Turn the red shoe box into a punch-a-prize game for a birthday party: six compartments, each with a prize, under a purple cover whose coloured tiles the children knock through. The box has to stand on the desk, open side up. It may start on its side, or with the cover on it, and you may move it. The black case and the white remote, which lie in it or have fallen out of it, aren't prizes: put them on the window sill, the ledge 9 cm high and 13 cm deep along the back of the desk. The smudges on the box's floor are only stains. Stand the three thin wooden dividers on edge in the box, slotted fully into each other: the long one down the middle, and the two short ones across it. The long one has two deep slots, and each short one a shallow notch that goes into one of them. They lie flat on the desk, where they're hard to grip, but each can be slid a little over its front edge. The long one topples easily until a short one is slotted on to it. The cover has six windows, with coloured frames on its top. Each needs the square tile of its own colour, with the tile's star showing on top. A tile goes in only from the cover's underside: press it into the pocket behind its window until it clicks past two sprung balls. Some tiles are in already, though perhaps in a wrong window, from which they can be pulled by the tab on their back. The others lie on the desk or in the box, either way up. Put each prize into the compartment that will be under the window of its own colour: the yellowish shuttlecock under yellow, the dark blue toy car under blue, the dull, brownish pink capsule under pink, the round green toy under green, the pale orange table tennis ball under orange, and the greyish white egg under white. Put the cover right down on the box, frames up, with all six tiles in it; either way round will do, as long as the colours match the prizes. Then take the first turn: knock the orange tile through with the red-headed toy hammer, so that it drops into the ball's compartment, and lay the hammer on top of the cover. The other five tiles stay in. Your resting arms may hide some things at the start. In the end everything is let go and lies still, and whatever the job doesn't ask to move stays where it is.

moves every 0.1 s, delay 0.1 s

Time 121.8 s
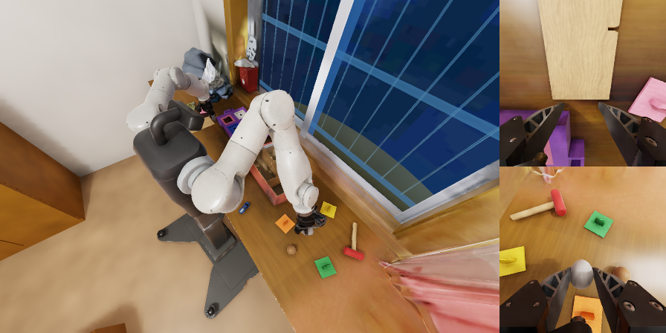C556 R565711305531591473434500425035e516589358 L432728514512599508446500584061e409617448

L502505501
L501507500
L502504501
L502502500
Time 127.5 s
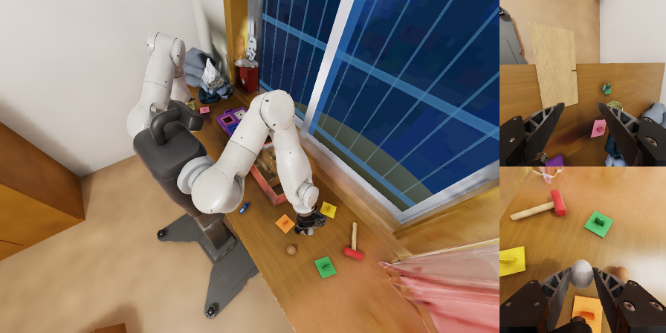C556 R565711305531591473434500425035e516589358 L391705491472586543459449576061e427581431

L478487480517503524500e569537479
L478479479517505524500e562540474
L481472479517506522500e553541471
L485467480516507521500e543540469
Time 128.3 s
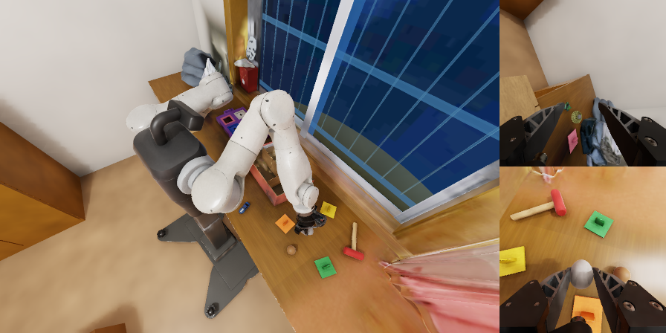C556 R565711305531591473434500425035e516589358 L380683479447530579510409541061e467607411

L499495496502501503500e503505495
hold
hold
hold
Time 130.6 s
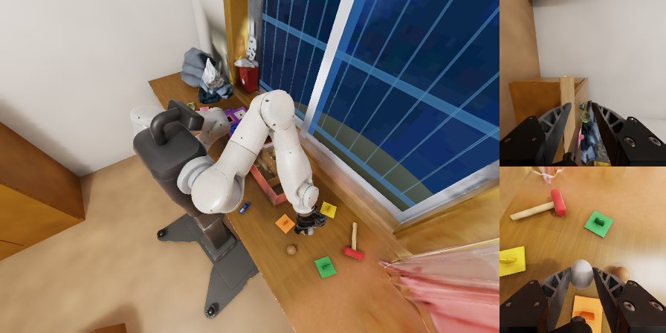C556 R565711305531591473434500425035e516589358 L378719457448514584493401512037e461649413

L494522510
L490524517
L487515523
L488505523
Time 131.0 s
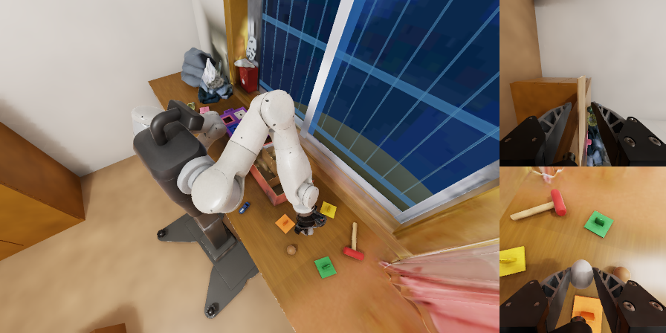C556 R565711305531591473434500425035e516589358 L375729464448515584492401512037e455655416

L492499514501500501463
L497499504500500501463
L501500500500500500477
hold
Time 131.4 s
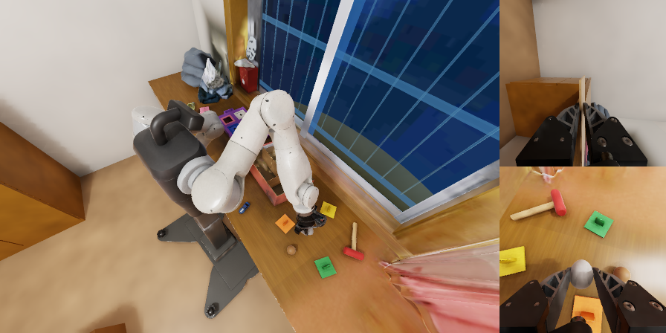C556 R565711305531591473434500425035e516589358 L372729467447513584493401511004e453656418

L501502499
L501502499
L501498499
L501493499
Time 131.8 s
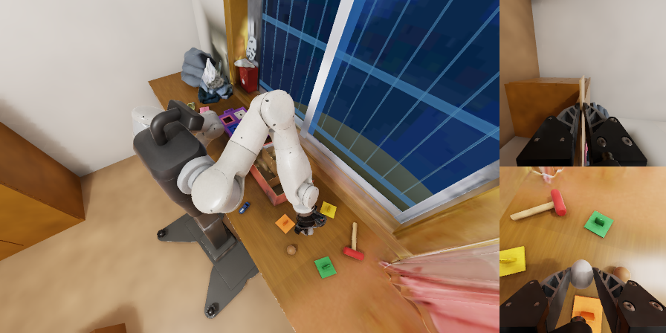C556 R565711305531591473434500425035e516589358 L372728467447513584493401511004e453655418

L501486499
L502481500
L501462500
L500446500
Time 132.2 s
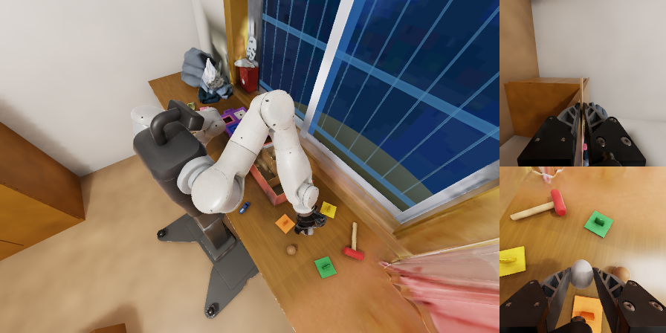C556 R565711305531591473434500425035e516589358 L373722467447514584492401512003e455651419

L499462500
L499487499
hold
hold
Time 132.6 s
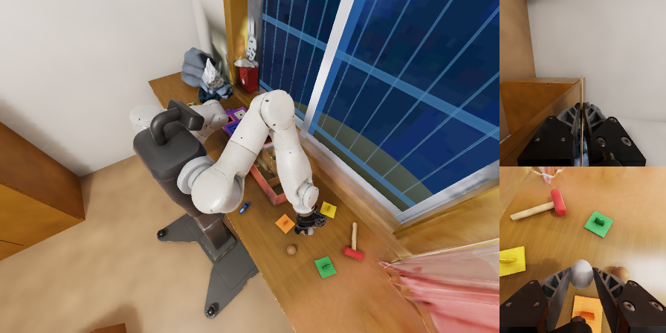C556 R565711305531591473434500425035e516589358 L372710467447513584493401511003e459642420

L503500500500499499497e501497500
L509499501502497498497e503490501
L517498502504494496497e505481502
L528498503505491493497e507471503
L538496503505489491497e507462503
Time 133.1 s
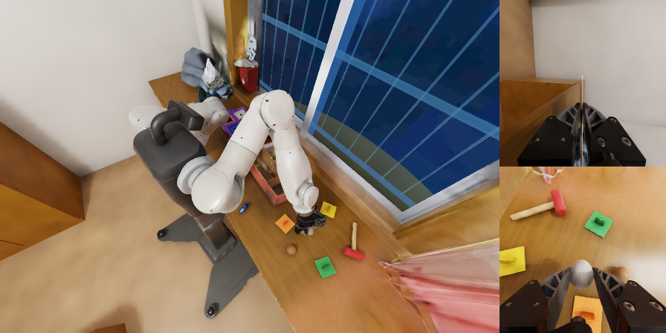C556 R565711305531591473434500425035e516589358 L377710467442513581488401508003e460637420

L548494503505487489497e507454501
L556492501504485487497e505449498
L566489499503485484497e503444495
L575484496500486482497e499440491
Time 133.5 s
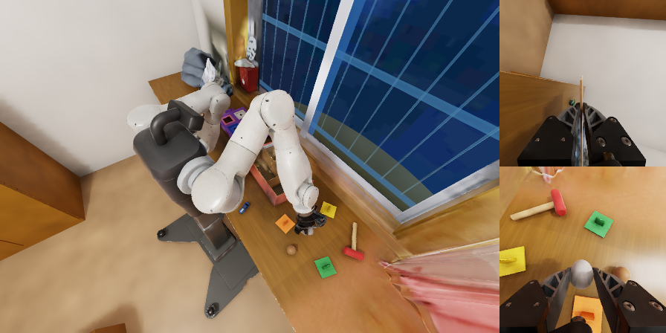C556 R565711305531591473434500425035e516589358 L400707467428521566470405498003e462615419

L583477492497488481497e495437487
L588470489495490480497e490437482
L591463484492493479497e486439478
L591456480491497479497e483442474
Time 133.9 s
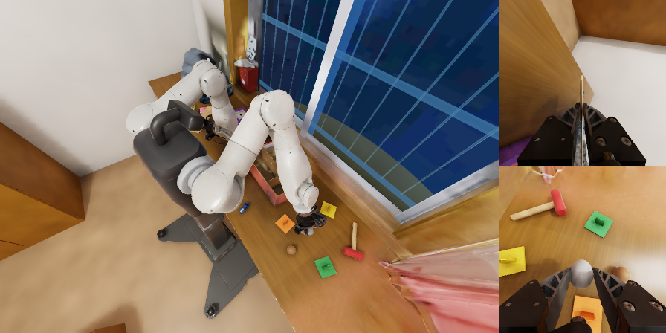C556 R565711305531591473434500425035e516589358 L434696461428546551446416499003e459591413

L588449476491500479497e480447471
L581445472490503481497e478453470
L573443469491506483497e477460470
L562445468492508485497e477467471
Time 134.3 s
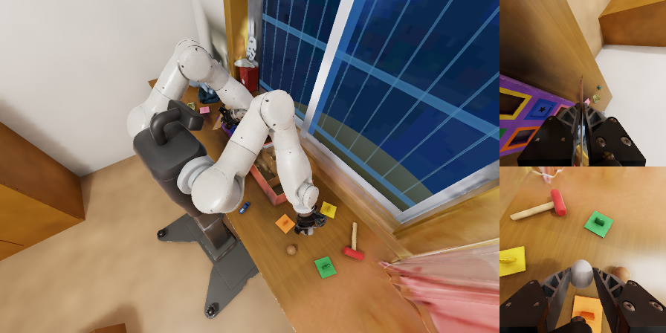C556 R565711305531591473434500425035e516589358 L463678451442568545428432511003e452573403

L551450469493509487497e479473473
L538458473495508490497e482480478
L527469478497507493497e487486483
L515481487498504496497e493493490
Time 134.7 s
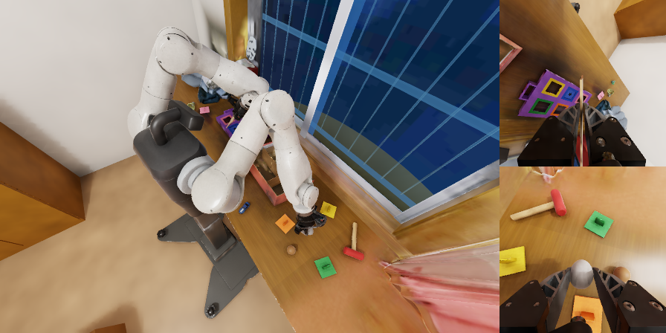C556 R565711305531591473434500425035e516589358 L482659438460581543420446526003e444563394

L506492495e497497496
L502498499
hold
hold
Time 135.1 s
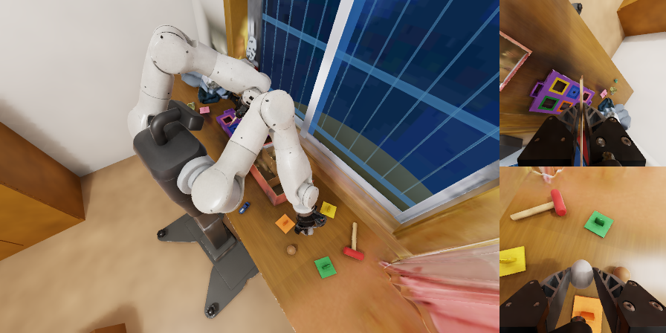C556 R565711305531591473434500425035e516589358 L485656436463582543419448528003e443562393

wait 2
L510508494496505500497e502503507
L533529475487518498497e508512525
L558548450476530494497e512525545
L569551428468535490497e514537556
L566539423466531486497e511544556
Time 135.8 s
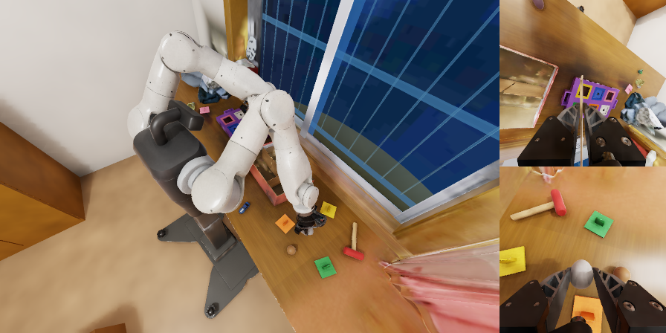C556 R565711305531591473434500425035e516589358 L502669422479593532431463563003e446568403

L553521435470523486497e506542546
L532508460480513491497e503530529
L513502485492504496497e501513512
L503500498
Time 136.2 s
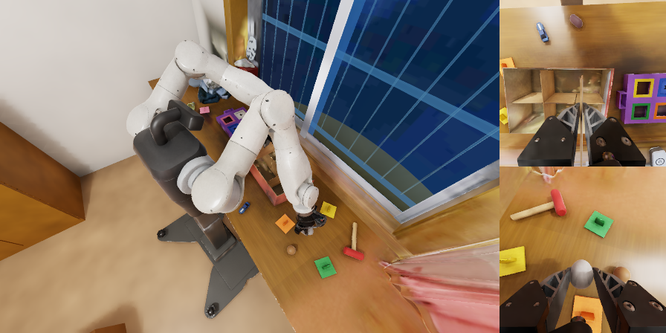C556 R565711305531591473434500425035e516589358 L520677400500600500450500587003e448582419

hold
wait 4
L500502489502501497497
L500504478503501494497
L496508480502502497497
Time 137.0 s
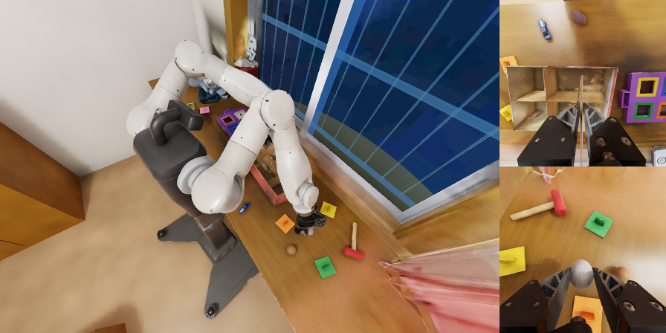C556 R565711305531591473434500425035e516589358 L521678398504600502450500586003e448582420

L494512492
L494509497
L492506496
L497502499498500503497
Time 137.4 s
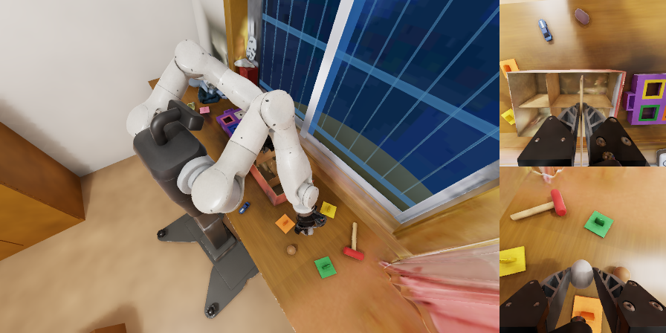C556 R565711305531591473434500425035e516589358 L519681393505600503451500587003e449582419

L502500502497500506497
L504504503498499504497
L504507502
L502509502
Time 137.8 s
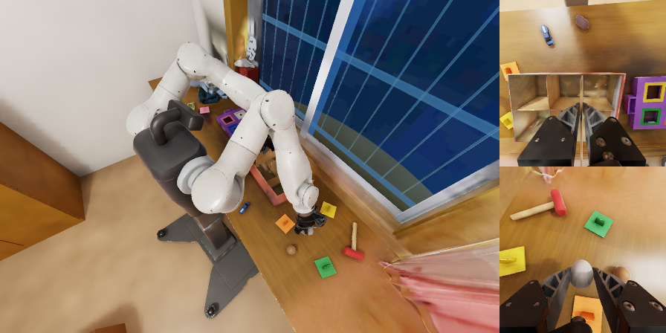C556 R565711305531591473434500425035e516589358 L519682394500600500451500587003e450584419

L501508501
L500511500
L500512500
L499510500
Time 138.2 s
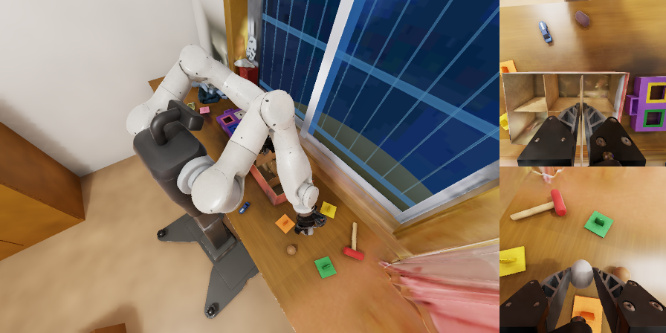C556 R565711305531591473434500425035e516589358 L519686394500600500451500587003e452586419

L499507500
L500508500
L499509500
L499509500
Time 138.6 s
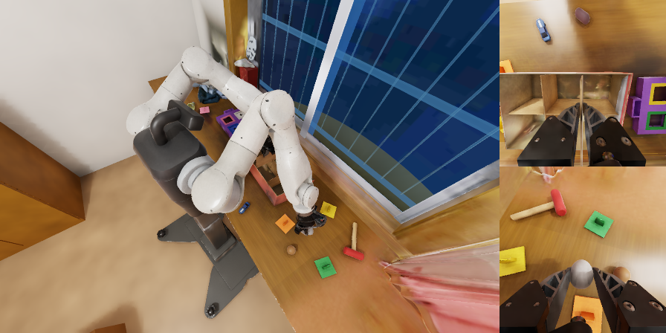C556 R565711305531591473434500425035e516589358 L519689394500600500451500587003e453587419

L500508500
L499507500
L500503501
hold
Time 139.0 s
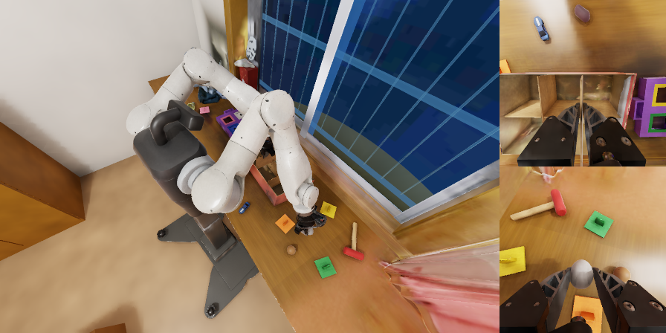C556 R565711305531591473434500425035e516589358 L519691394500600500451500587003e453588419

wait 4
L499509500
L500516500
L500520499
L501519500
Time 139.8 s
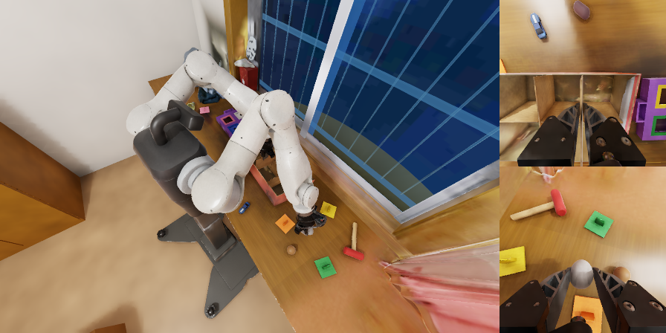C556 R565711305531591473434500425035e516589358 L519695394500600500451500587003e454590419

L500517500
L500510500
L500507500
L501507500
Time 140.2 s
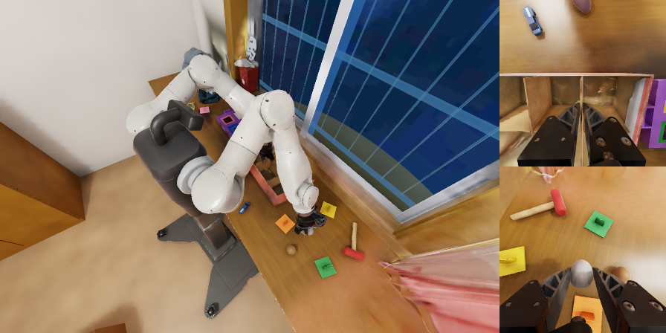C556 R565711305531591473434500425035e516589358 L519701394500600500451500587003e456594420

L500505500
L501505500
L501506500
L500508500
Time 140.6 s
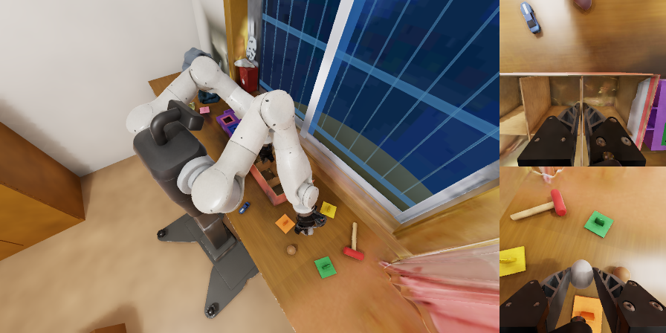C556 R565711305531591473434500425035e516589358 L519703394500600500451500587003e457595420

L500507500
L500506500
L501503500
hold
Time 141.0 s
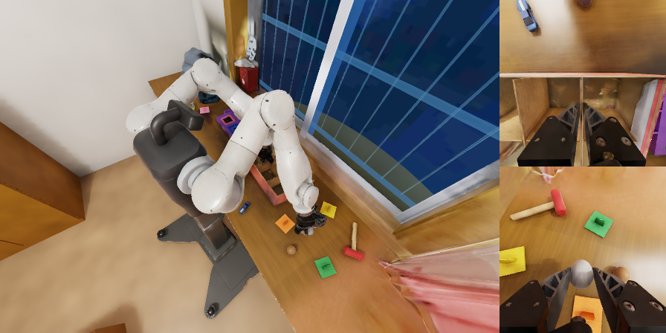C556 R565711305531591473434500425035e516589358 L519706394500600500451500587003e458597420

hold
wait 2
L500504500
L500507500
L500508500
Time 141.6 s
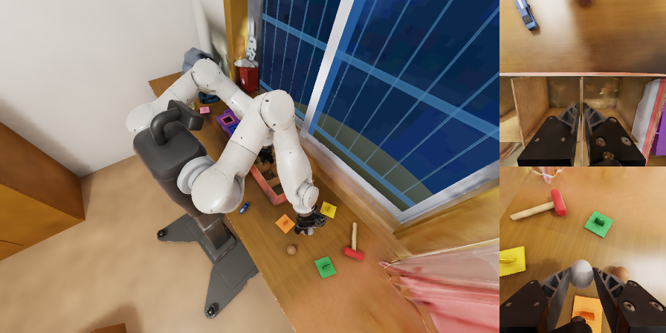C556 R565711305531591473434500425035e516589358 L519707394500600500451500587003e458597420

L500505500
L500505500
L500506500
L500507500
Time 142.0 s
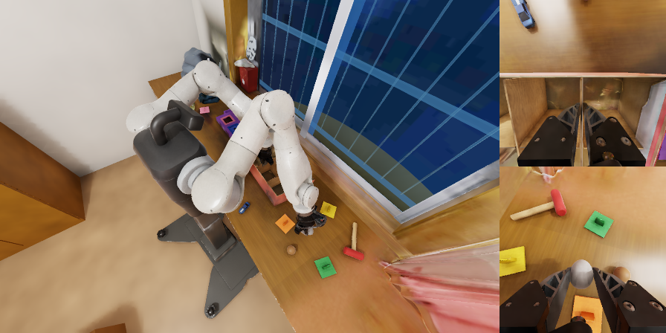C556 R565711305531591473434500425035e516589358 L519709394500600500451500587003e459599420

L500504500
hold
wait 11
L500501500500500500517
L500500500500500500517
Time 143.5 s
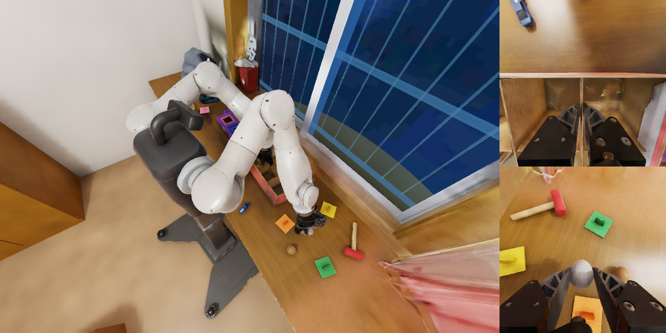C556 R565711305531591473434500425035e516589358 L520710394500600500451500587006e459599420

L499487500500500500513
L500475500
L501463500
L500458500
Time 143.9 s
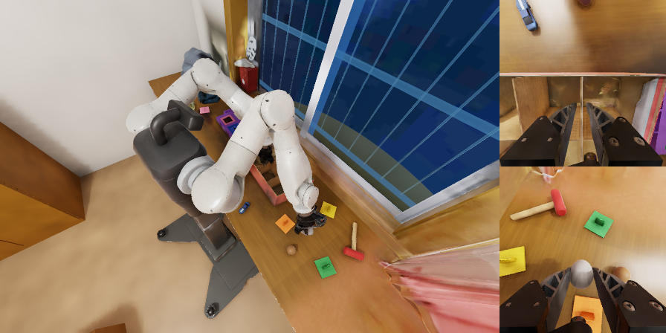C556 R565711305531591473434500425035e516589358 L519704394500600500451500587018e457596420

L500473500
L500491500
L498500499
hold
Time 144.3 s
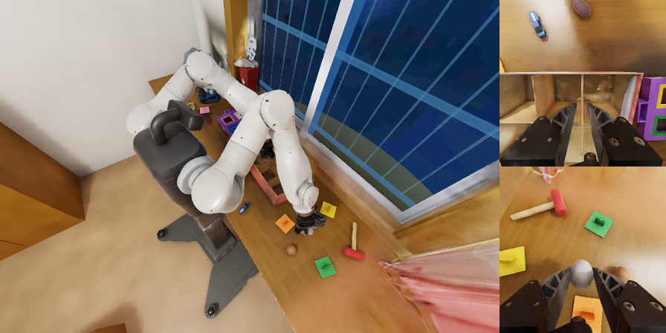C556 R565711305531591473434500425035e516589358 L520695394500600500451500587018e454590420

hold
L496498525505498500500e494497505
L485493590517493500500e477491517
L462481660530487500500e456484529
L469485610521490500500e468489520
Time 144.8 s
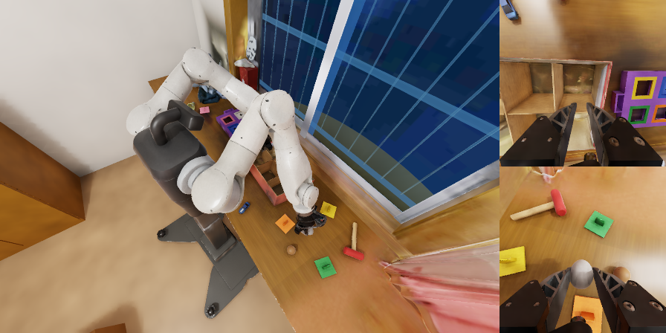C556 R565711305531591473434500425035e516589358 L515693419500598517446485583018e449589424

L449478611522489503500e462490519
L418469640528486506500e447490523
L436476602519487504500e459493517
L446484562513492504500e470497510
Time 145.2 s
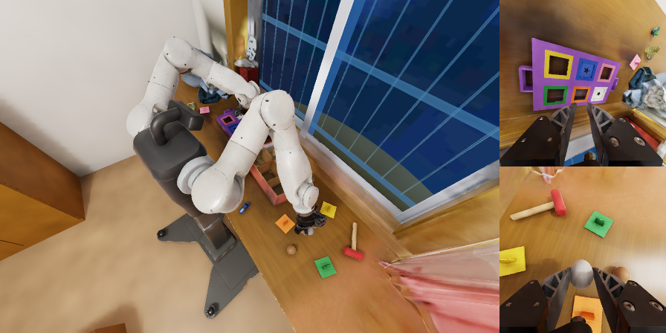C556 R565711305531591473434500425035e516589358 L491683472489586549434457561018e430584433

L452485551512494504500e473498508
L467491532506495502500e482499505
L496498503
hold
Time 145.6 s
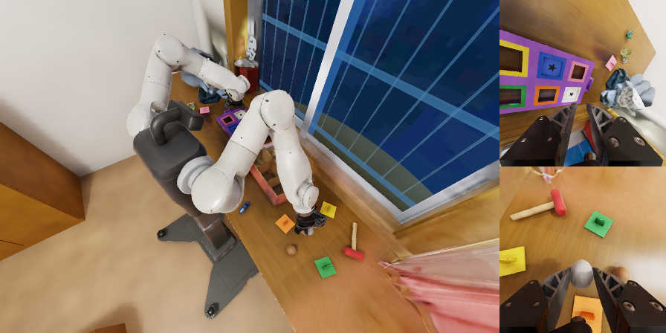C556 R565711305531591473434500425035e516589358 L476679487482579558432447551018e422583436

hold
hold
L497501503501499501500e502501500
L490506511503499503500e503503501
L481511523506499505500e505507503
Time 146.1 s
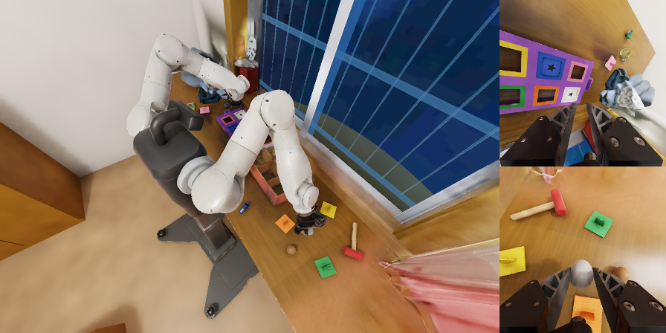C556 R565711305531591473434500425035e516589358 L475679489481578559432446550018e422584436

L470517534509498507500e506510505
L460519543512499510500e507514506
L451519549514500513500e508517507
L444517552515502515500e509519507
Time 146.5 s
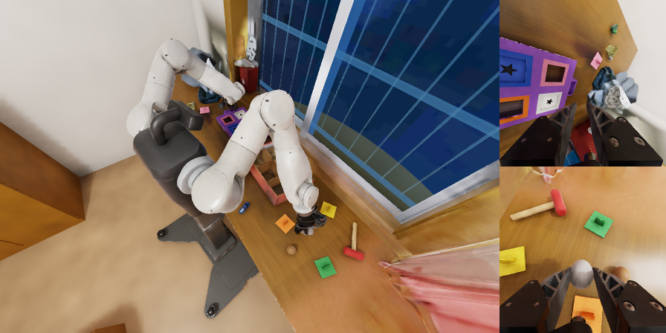C556 R565711305531591473434500425035e516589358 L459686506470563571441429538018e425589438

L439514555516505518500e509521507
L437509555516509521500e509524507
L438504553515512523500e508526507
L444500550514516526500e508528507
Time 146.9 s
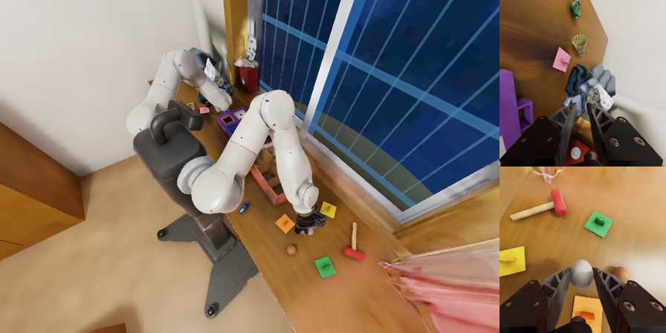C556 R565711305531591473434500425035e516589358 L437690526466539585464411527018e428597440

L451498546511520528500e508529506
L459498539507523530500e507529505
L468499533503526531500e506529504
L475505526499527533500e505530503
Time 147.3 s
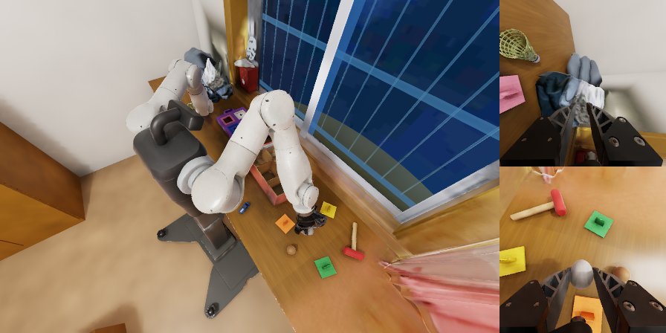C556 R565711305531591473434500425035e516589358 L417689546489515598517403517018e431610443

L480511519495527534500e504530502
L482518511491526535500e503529501
L483522504488525535500e503528499
L480525498485523535500e502527499
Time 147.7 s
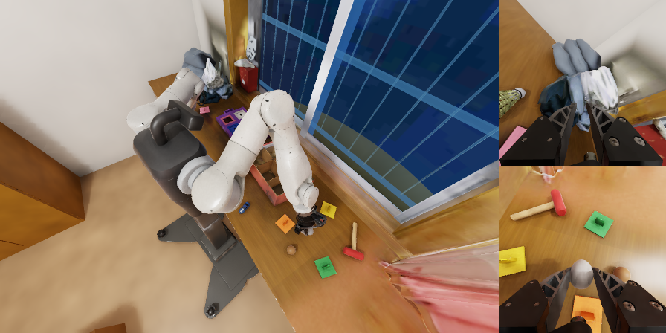C556 R565711305531591473434500425035e516589358 L409695550514526596562422512018e432620443

L478526494484520534500e502525498
L475524492484517533500e501523498
L473522490485514531500e500521497
L473516490486512528500e500518497
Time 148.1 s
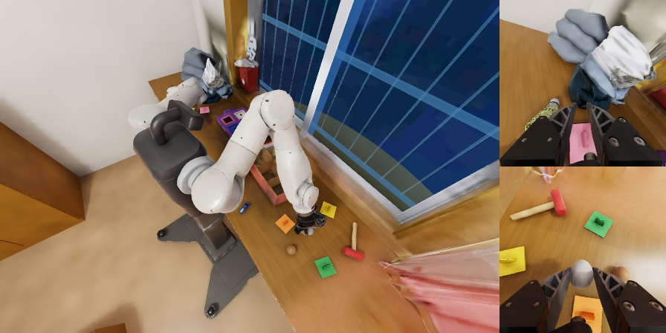C556 R565711305531591473434500425035e516589358 L399705547518556581593463505018e432630443

L475512490487509524500e500515497
L480507492490507520500e500512497
L486505494493505514500e501509498
L492504497496503508500e500506499
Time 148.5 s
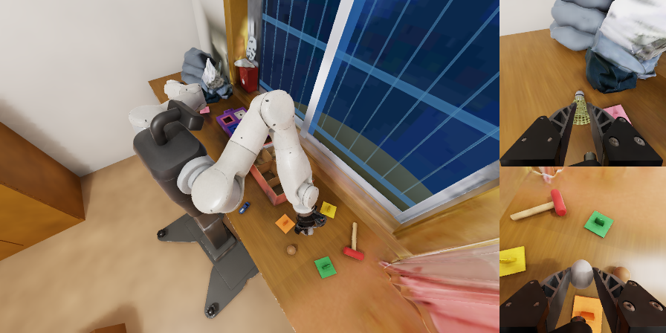C556 R565711305531591473434500425035e516589358 L388709544506573569600495497018e432635442

L498502499499501503500e500503499
hold
hold
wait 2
L502505502498498500540
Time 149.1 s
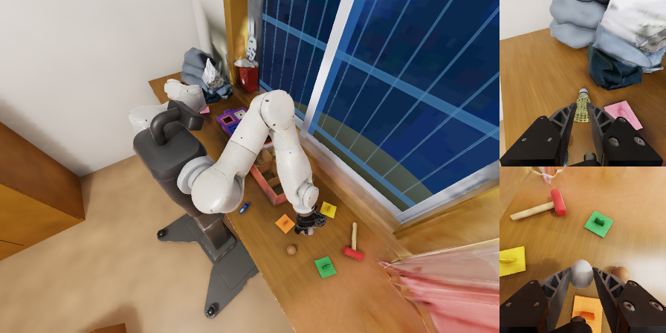C556 R565711305531591473434500425035e516589358 L387710543503574567600500495018e432636441

L503508505497496500540
L506511507496496499540
L506512508495495499531e488493506
L507515509495494500519e485494507
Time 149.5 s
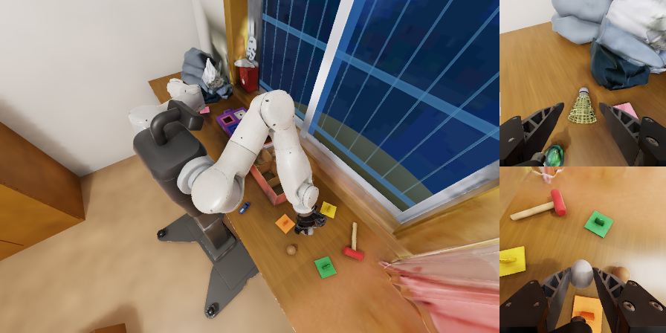C556 R565711305531591473434500425035e516589358 L387714545498578562600501503074e429637443

L511515511496494499508
L510525508497497499500
L505530504
L502523500
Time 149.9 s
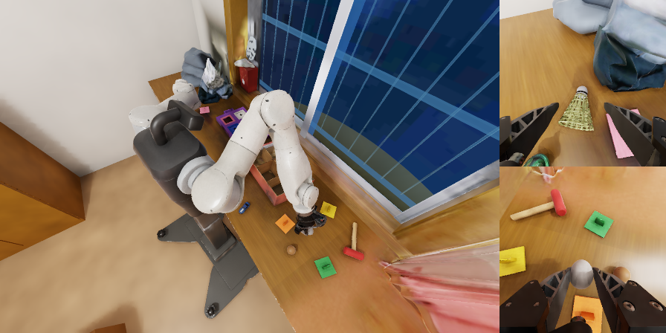C556 R565711305531591473434500425035e516589358 L389724548494581559600501509081e423638444

L503509501500500499460
L502501501500499499460
L500500500500500499460
L500500500500500500460
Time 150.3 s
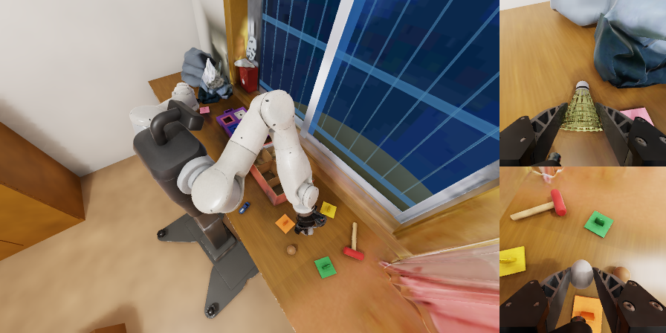C556 R565711305531591473434500425035e516589358 L390726548495581559600500509042e421640444

L499500500500500500460
L500500500500500500460
L501500500500500500460
L500496500
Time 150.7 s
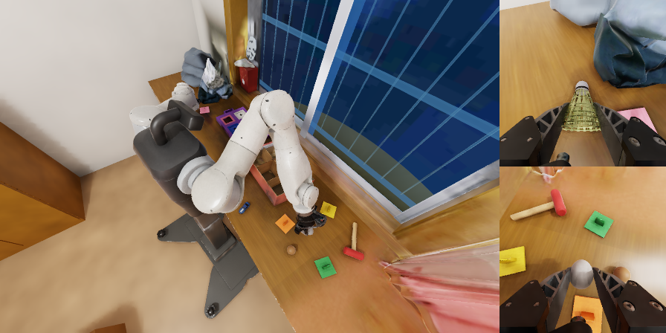C556 R565711305531591473434500425035e516589358 L390726548495581559600500509042e421640444

L500492500
L500475500
L501460500
L500471501
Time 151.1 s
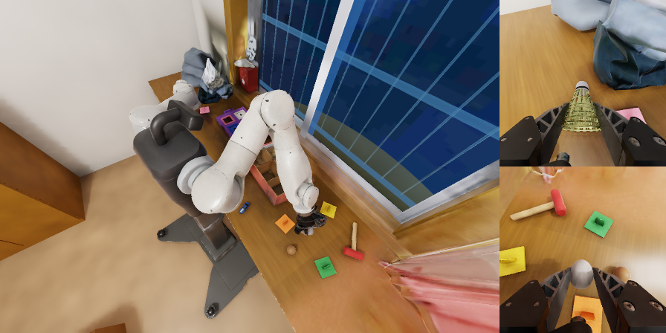C556 R565711305531591473434500425035e516589358 L390719548495581559600500508042e424637444

L498491500
L498501499
hold
hold
